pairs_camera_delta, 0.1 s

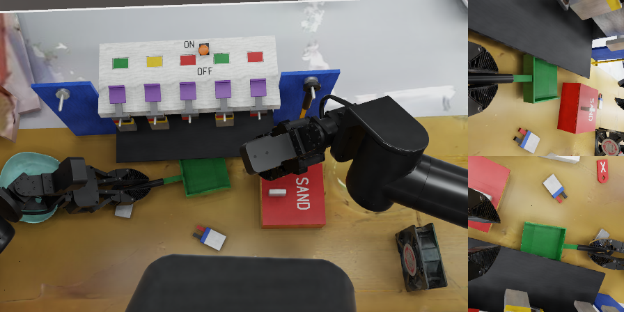R 51 9 985, -41 20 89, -33 -94 6, 29. L -189 61 1081, 80 -2 60, 22 94 -27, 14. Camera 1104, 0 -27 -96

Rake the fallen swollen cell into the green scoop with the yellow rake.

R: position x=+30 y=+0 z=+2 rotation rx=+2.8 ry=+2.6 rz=-5.9 grip=+1 | L: position x=+0 y=+0 z=+0 rotation rx=-0.1 ry=+0.0 rz=-0.1 grip=-14
